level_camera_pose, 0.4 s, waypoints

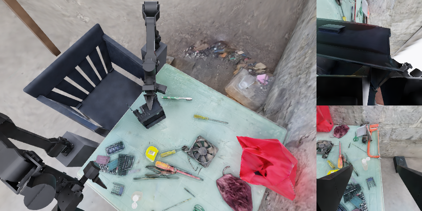R -211 582 -104, 64 64 -43, -55 -1 -84, 86. L -40 691 265, 1 18 -98, -5 -98 -18, 7. Camera 862, 0 93 37, 100 0 0
R447645224564564457445499416086 L490673316501518402495402482007

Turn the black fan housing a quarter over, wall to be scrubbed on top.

L491679317508519402511402482000
